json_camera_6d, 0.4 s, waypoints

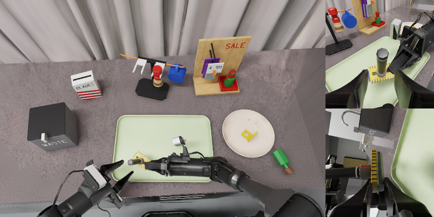R -44 187 753, -97 1 24, 23 22 95, 16. L -115 186 684, 67 -42 62, 68 68 -28, 38. Camera 848, -2 -46 -89
{"right": {"position": [-0.044, 0.187, 0.753], "rotation": [0.046, -0.974, 0.220, 0.231, 0.225, 0.947], "gripper": 0.016}, "left": {"position": [-0.115, 0.186, 0.684], "rotation": [0.302, -0.605, -0.736, 0.680, 0.678, -0.279], "gripper": 0.038}}

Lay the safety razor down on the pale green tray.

{"right": {"position": [-0.044, 0.187, 0.755], "rotation": [0.048, -0.974, 0.223, 0.234, 0.228, 0.945], "gripper": 0.003}, "left": {"position": [-0.097, 0.172, 0.698], "rotation": [0.287, -0.598, -0.749, 0.674, 0.681, -0.285], "gripper": 0.039}}
